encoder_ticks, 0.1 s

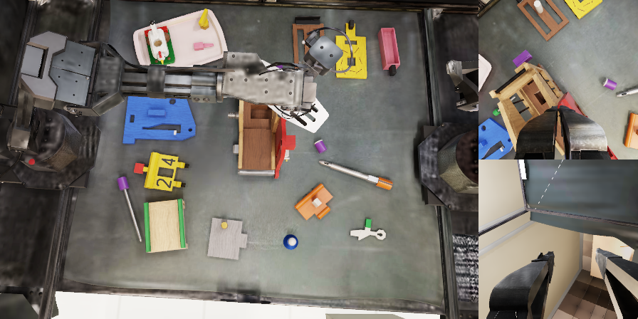R joints -2 -65 58 -9 -21 100, 5 -227 476, 0 89 46, -1 46 -89, 38. L joints 1 32 -31 20 85 -56, 72 -43 170, 33 -8 -94, -57 -81 -13, 0. Camera -225 26 863, 25 2 -97, 5 -100 0
2021,1313,2705,1947,1804,3185,38,2058,2408,1695,2274,3014,1406,0

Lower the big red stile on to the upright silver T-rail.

2021,1313,2705,1947,1804,3185,38,2041,2382,1701,2306,3018,1348,0
